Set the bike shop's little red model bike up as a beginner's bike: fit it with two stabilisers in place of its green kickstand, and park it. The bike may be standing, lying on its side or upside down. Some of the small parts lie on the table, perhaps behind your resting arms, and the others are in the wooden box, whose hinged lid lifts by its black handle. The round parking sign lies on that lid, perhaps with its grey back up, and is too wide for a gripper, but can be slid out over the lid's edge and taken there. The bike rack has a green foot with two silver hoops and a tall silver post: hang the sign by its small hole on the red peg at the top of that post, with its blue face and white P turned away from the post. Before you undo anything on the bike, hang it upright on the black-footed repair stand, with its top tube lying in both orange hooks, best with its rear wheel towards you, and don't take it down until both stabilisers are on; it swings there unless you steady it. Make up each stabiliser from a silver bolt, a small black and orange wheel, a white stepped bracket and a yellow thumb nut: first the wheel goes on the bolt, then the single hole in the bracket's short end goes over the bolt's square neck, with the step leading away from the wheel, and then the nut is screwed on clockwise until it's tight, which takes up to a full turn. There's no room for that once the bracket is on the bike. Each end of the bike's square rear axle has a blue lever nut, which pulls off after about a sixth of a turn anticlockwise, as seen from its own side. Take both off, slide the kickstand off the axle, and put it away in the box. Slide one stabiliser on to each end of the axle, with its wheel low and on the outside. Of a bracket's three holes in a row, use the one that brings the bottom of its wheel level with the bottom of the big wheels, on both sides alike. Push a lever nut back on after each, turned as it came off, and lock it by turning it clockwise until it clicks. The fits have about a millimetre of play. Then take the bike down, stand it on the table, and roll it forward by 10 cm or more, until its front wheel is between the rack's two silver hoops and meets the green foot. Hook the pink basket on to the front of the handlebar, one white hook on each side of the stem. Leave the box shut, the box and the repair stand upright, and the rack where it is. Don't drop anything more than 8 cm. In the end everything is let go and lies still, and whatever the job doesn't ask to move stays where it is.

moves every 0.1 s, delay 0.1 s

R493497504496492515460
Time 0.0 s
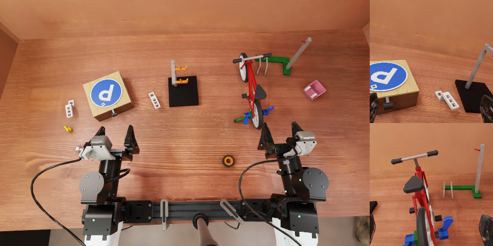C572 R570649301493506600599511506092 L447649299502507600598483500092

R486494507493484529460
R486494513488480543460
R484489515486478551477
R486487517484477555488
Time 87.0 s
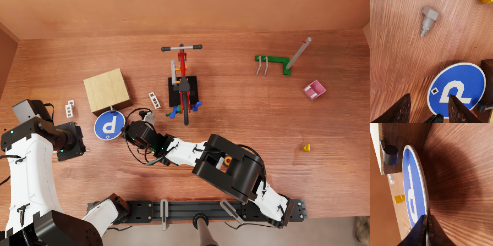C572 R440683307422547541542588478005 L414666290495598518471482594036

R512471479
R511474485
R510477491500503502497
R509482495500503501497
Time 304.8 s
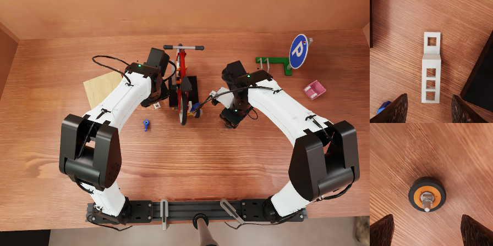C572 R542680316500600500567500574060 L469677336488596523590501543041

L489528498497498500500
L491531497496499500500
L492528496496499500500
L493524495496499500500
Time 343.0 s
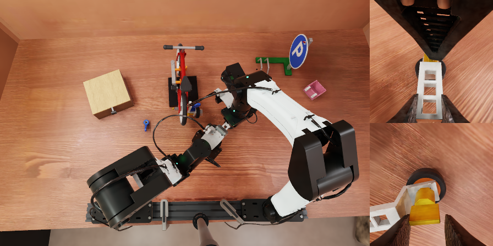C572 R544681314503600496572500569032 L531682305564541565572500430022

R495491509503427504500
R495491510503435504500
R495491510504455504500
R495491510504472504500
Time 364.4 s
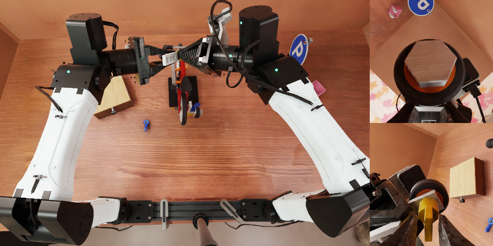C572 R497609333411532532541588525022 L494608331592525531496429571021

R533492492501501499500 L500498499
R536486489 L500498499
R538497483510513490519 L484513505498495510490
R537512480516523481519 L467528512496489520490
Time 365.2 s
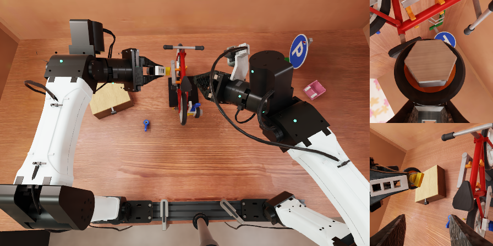C572 R509618318432543559568568528040 L483626330577556530501451587021

R518563477524538471500 L477588491473488524490
R514569482522536472500 L486590482471487519490
R510571487521533475500 L498583474471489512490
R506573490520530477500 L506572474475490508490
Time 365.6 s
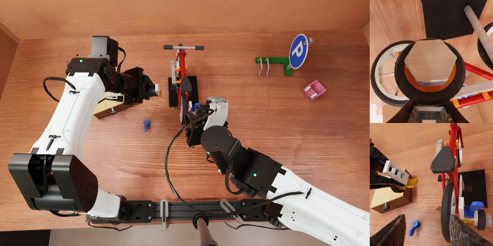C572 R503639305459539582588540525040 L476653327559579517499480598021

R506566491517526480500 L512551480482493505490
R506558492515522482500 L517535485488496503490
R506537494512516489500 L513519492494497502490
R505523495508511494500 L506512494496498502490
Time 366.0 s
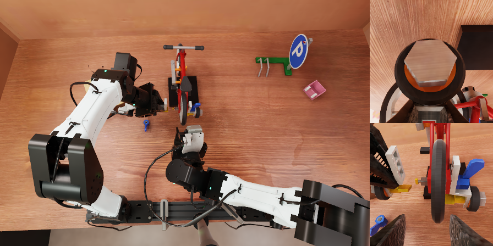C572 R497662301481531593597518514040 L481668322555584506495496600021

R508508498506508498500 L500509495497498502490
R509501499504506500500 L499508496498499502490
R509498500503505501500 L500508496
R508498500502504501500 L500507497
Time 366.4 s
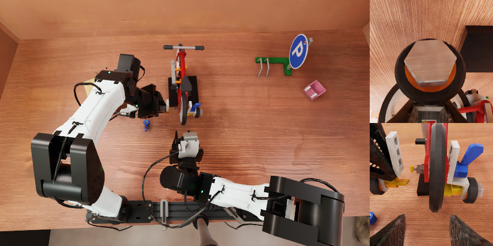C572 R497666300487526596599514510040 L481669321554584506493498600021

R507499500501504501500 L500505497
R507499500501503501500 L500503498
R506500500 L500503499
R505500500
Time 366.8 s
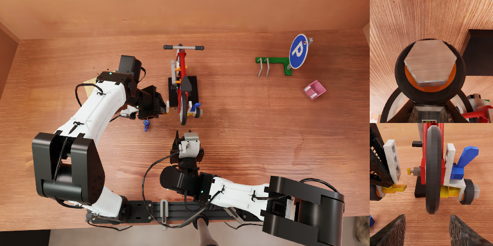C572 R498666300488526596599514508040 L481670320553585505493499600021

R503500499
hold
hold
hold
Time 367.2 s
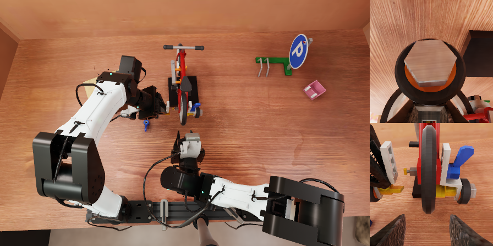C572 R499666300489525596599514507040 L481671320553585505493499600021

hold
hold
R500501511500500499500
R501504521499500498500
R500507525499500497500
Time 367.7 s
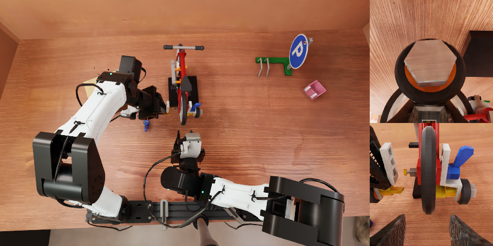C572 R499665301490524596598516507040 L481671320553585505493499600021

R498512525498499495500
R493511519499497496500
R490506516500497499500
R490504511499497499500
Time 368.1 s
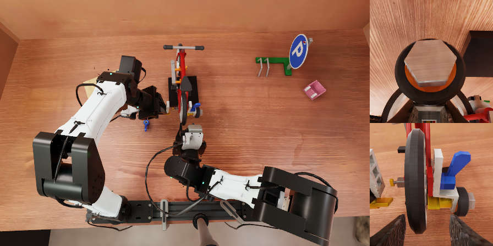C572 R500667308492524597599516504040 L481671320553585505493499600021

R491503508499497498500
R491501507
R491501506
R492501506
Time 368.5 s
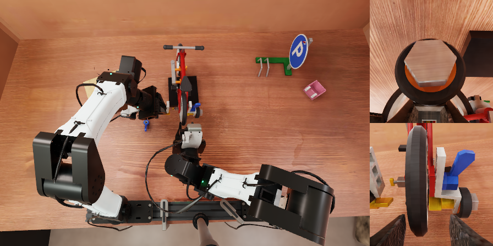C572 R500668308491525597599515505040 L481671320553585505493499600021

R492500507
R492498506
R493497504
R496498502
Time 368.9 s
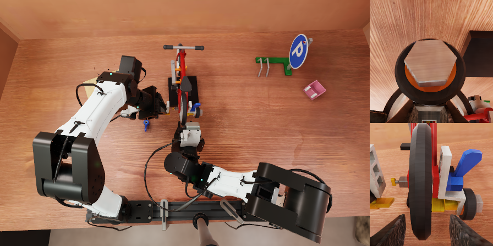C572 R498668309490525596599514507040 L481671320553585505493499600021

hold
hold
R500499500500501500469
R500500500500501500469
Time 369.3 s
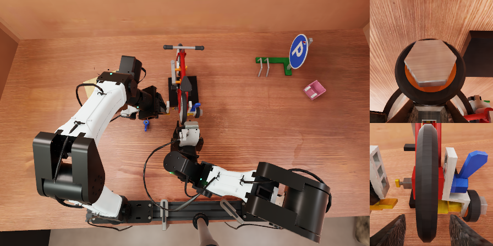C572 R498668310489525596599514507032 L481671320553585505493499600021

R501500500500501500485
R501501500500501500495
R501500500500501500495
R501501500500501500495
hold
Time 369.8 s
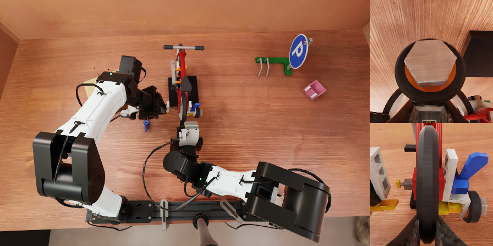C572 R498668310490525596599514507015 L481671320553585505493499600021

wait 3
L503500500499499499490
L506501500
L508502500
L509503500
L506502500
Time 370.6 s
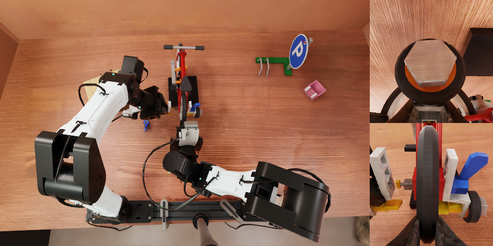C572 R498668310490525596599514507015 L483671321553585505494498600021

L503501500
hold
hold
L502499500
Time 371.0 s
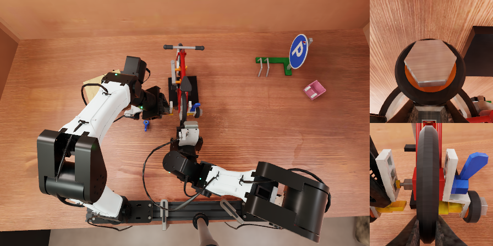C572 R498668310490525596599514507015 L484672321553585504493499600021

L504500501
L504500501
L503500500
L503499500
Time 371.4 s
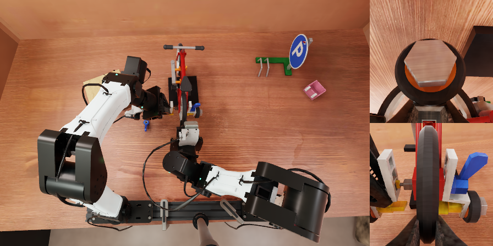C572 R498668310490525596599514507015 L485672321553585504492500600021

L503499500
L503499500
L502500500
L502500500
L502500500
L502500500
L502499500
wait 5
L501498499
L501497498
L501497498
L501497499
L501497499
L501497499
L501497499
L501497499
L501497499
L501498499
L501498499
L501498499
L501498499
L501498499
L501498499
L496497501
L490497502501499500490
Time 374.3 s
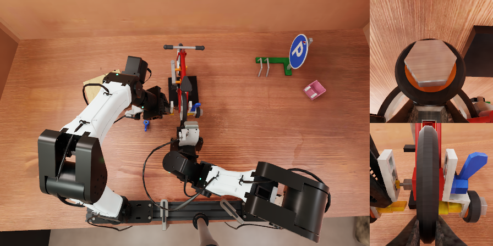C572 R498668310491525596599514506015 L485672321553585504492500600021

L491498502
L491498501501499500490
L491498501
L491498501
L491499501
L491499501
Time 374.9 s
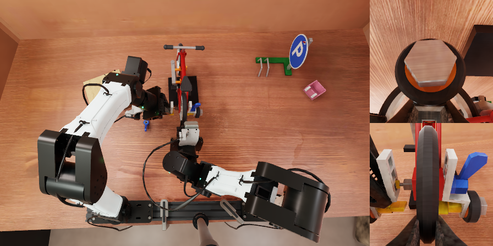C572 R498668310490525596599515506015 L485671320554584504493499600021

L491500501
L492501502
L493501502
L494502501
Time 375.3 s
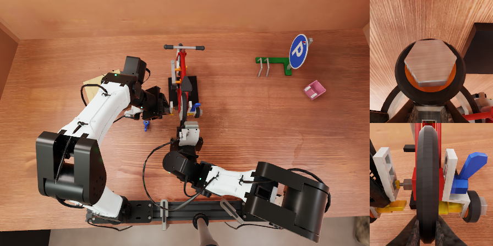C572 R498668310490525596599515506015 L484671320554584505493499600021

L496502501
L497502501
L498502501
L498502501
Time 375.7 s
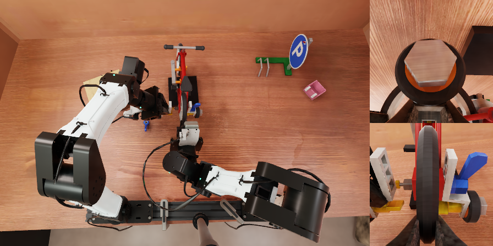C572 R498668310490525596599515506015 L483671320554584505492499600021

L498501501
L498501501
L499501500
hold
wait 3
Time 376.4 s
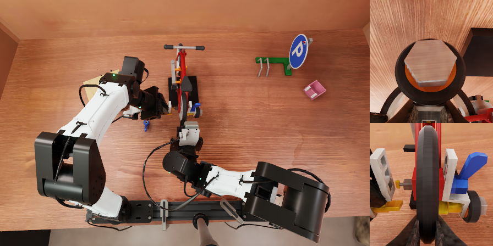C572 R498668310490525596599515506015 L483671320553585505492499600021

L504500500499501500490
L507500499498501501490
L507500500
L506499503
L506499504
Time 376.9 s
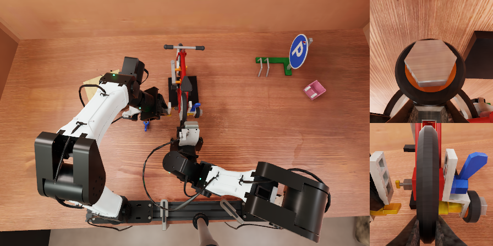C572 R498668310490525596599515506015 L483672319552585504492500600021

L507499504
L507499504
L507499504
L505498504
L503499504
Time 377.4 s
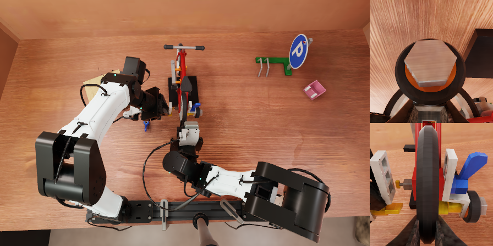C572 R498668310490525596599515506015 L484671320552585504493500600021

L501500503
L501501501
hold
hold
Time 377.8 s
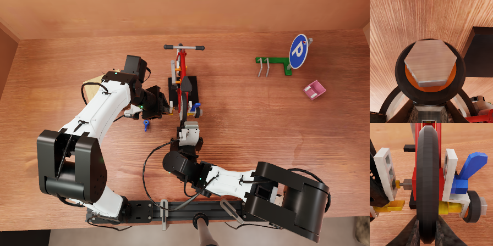C572 R498668310490525596599515506015 L484671320552585504492500600021

L503500501
L505500502501500500490
L504500502
hold
hold
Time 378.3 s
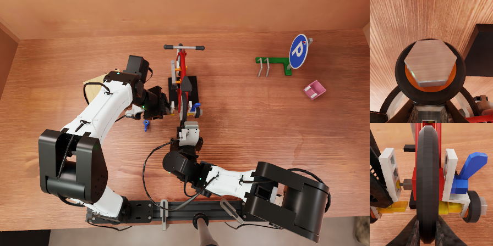C572 R498668310490525596599515506015 L485671320552585503493501600021

hold
hold
L503501502
L506501501500499499490
L509501500
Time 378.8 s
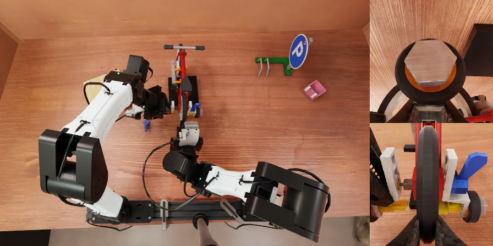C572 R498668310490525596599515506015 L486671321552585504492500600021

L510501500
L510501500
L511501500500501499490
L510500501
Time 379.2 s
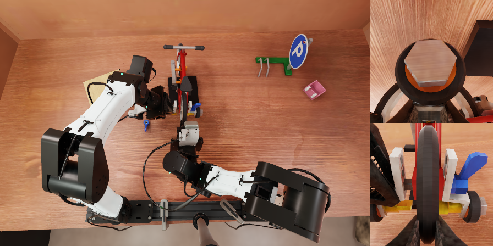C572 R498668310491525596599513506015 L487672321551586504491501600021

L509500501
L504499501
L502499501
L502499501
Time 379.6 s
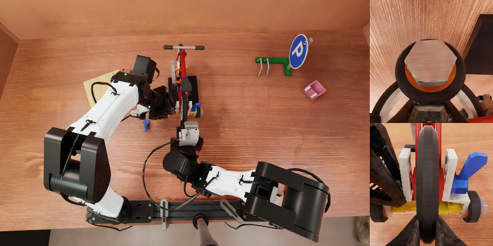C572 R498668310491525596599513506015 L489672321551586504492500600021

L502499501
L502499500
L502499500
hold
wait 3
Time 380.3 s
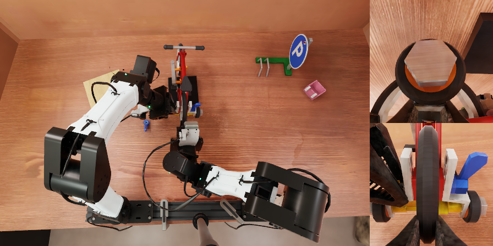C572 R498668310490525596599514506015 L490672321552585504493500600021

hold
hold
L501500500
L502500501500500499490
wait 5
L502500500500500499519
L501500500500500499519
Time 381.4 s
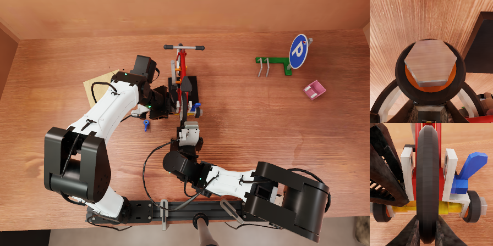C572 R498668310490525596599514506015 L490672321553585504492500600025

L501500500500500499514
L498502497
L486490497501501503500
L474478498504502505500
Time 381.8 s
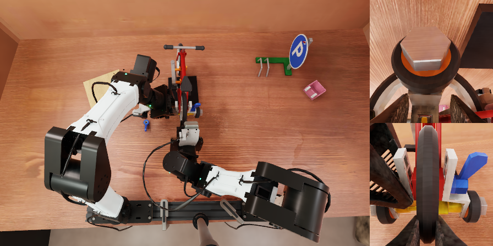C572 R498668310490525596599514506015 L491671321554584504493500600039

L462478492510511511483
L451480488517518517483
L448487484523529523491
L447494482525536528500
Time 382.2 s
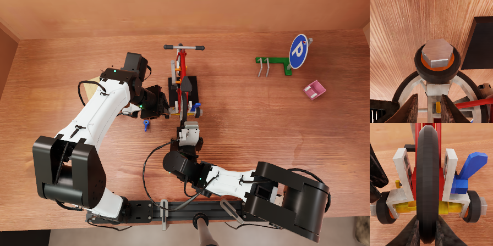C572 R498668310490525596599514506015 L481665318547588506506490599022

L451505478523541531500
L455511476521543532500
L459516477519545532500
L461518479518545531500
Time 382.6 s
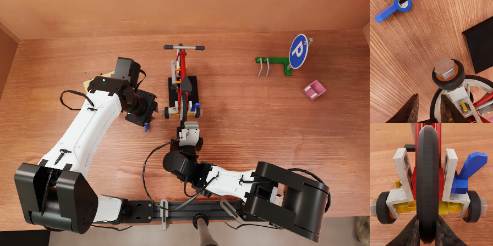C572 R498668310490525596599514506015 L471666313528595513547475584022

L467522483517546530500
L471525483516547530500
L475527484514547530500
L477528483513546530500
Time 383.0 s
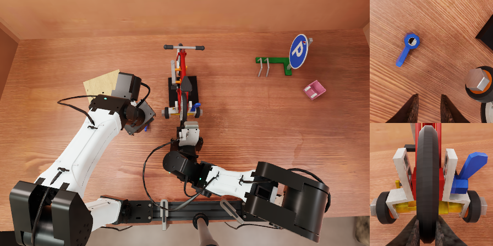C572 R498668310490525596599514506015 L465672310513596523584476550022

L479527484510541528500
L480526483507535526500
L484517489506525521500
L487509495506517516500
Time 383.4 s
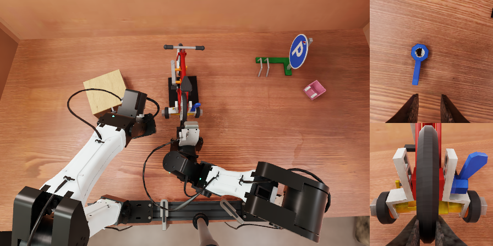C572 R498668310490525596599514506015 L463680308505595530599491514022

L489503497505510511500
L488502495503506509500
L488503492501503507500
L489503493501502506500
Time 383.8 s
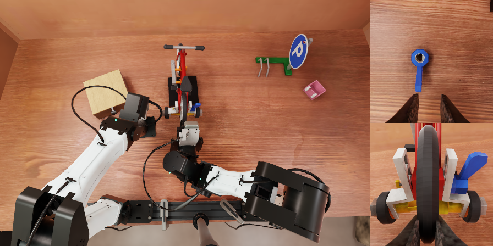C572 R498668310490525596599514506015 L463680309503594534600495506022

L489503493501501506500
L489503492500501506500
L491502494500500505500
L494501497500500503500
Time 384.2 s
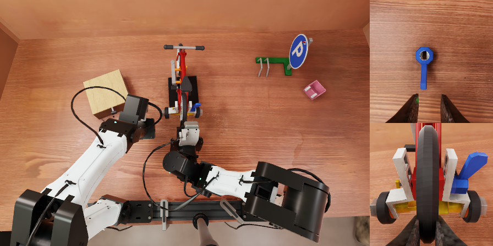C572 R498668310490525596599514506015 L461680308500594535600498505022

L496501497
L498501498
hold
hold
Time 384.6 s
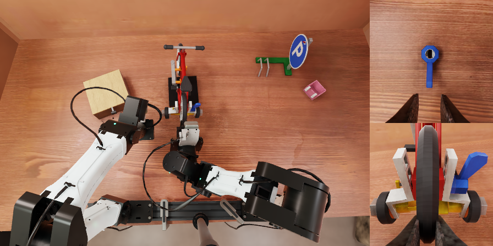C572 R498668310490525596599514506015 L461681307499594535600500504022

hold
L497510501498499500500
L495519503497497500500
L496526506497498500500
L497529506497498500500
L498525505
L499521504
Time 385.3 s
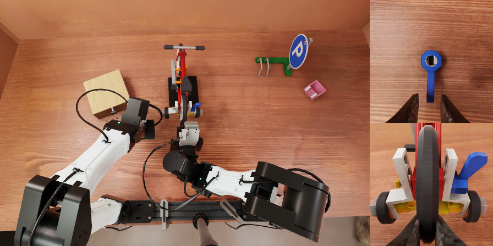C572 R498668310490525596599514506015 L460687309498594534600500505022

L499516505500500500500
L499512506
L499509504
L498507502
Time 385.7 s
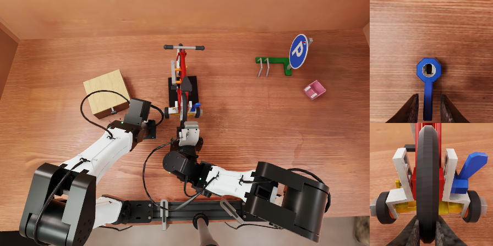C572 R498668310490525596599514506015 L461691310498594534600500505022

L498505502
L498504502
L498504502
L498504502
L499504502
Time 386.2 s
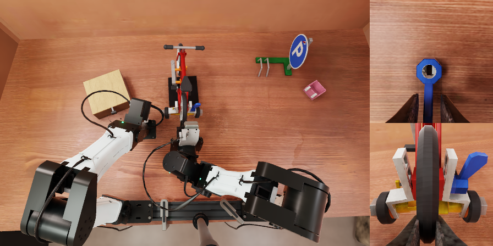C572 R498668310490525596599514506015 L460692311498594534600501505022

L500502501
hold
hold
hold
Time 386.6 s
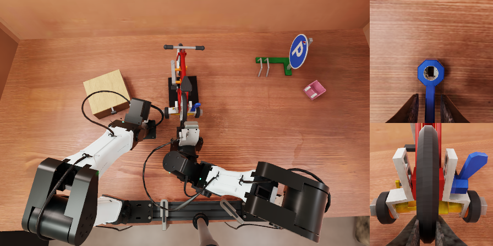C572 R498668310490525596599514506015 L460693311498594533600501505022

L500499501501500499478
L500500501501500499478
L500500500500500499494
L501500499500500499494
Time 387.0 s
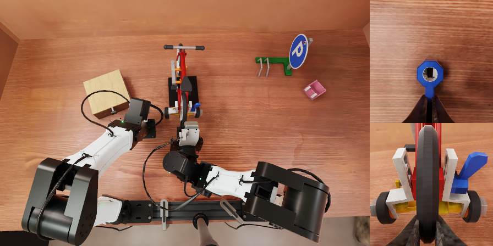C572 R498668310490525596599514506015 L460692311498594534600500506006

L505484503501501498494
L508468506503501496494
L513454509496491486494
L519443517492480477494
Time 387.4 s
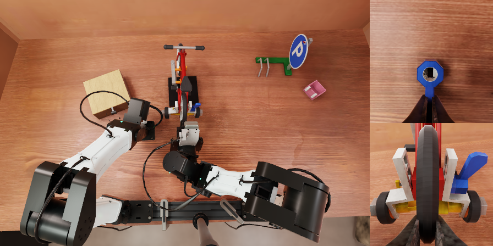C572 R498668310490525596599514506015 L459690308498596529600501506006

L522446521486470469494
L524455520481466465494
L525464517477464463494
L526465516475464462494
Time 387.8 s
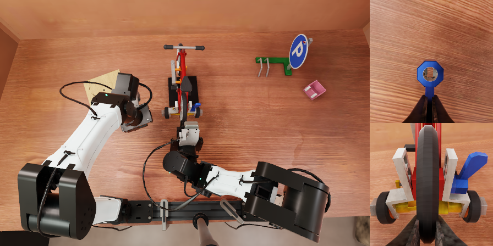C572 R498668310490525596599514506015 L462676312516598512591481536006

L526462516475463462494
L526460517475463462494
L526459517474463462494
L525459517473463462494
